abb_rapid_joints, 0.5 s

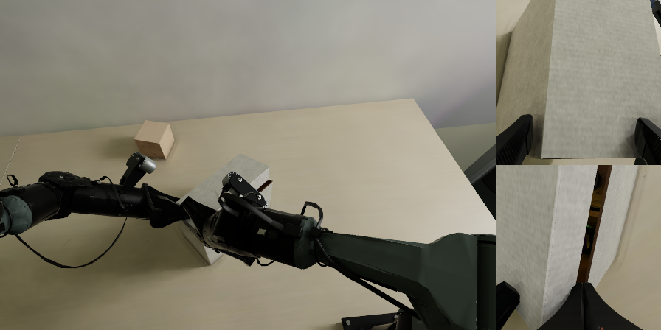R joints 60 97 -67 -12 45 110, 220 18 183, 33 25 -91, -60 -69 -41, 0. L joints -8 96 -48 -71 56 76, 285 83 180, 10 -81 -58, -64 -50 58, 78. Camera 4 -34 723, 57 -5 -82, -9 -100 0
T_ROB_R: MoveAbsJ [60.4,97.0,-67.1,-11.8,44.6,109.8], vmax, fine, tool0;
T_ROB_R: g_MoveTo 0.0;
T_ROB_L: MoveAbsJ [-8.0,96.4,-47.8,-70.8,56.4,75.6], vmax, fine, tool0;
T_ROB_L: g_MoveTo 78.0;

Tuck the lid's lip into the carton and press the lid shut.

T_ROB_R: MoveAbsJ [59.9,97.7,-68.3,-8.9,46.5,106.8], vmax, fine, tool0;
T_ROB_L: MoveAbsJ [-8.2,100.3,-46.1,-72.8,55.2,81.1], vmax, fine, tool0;
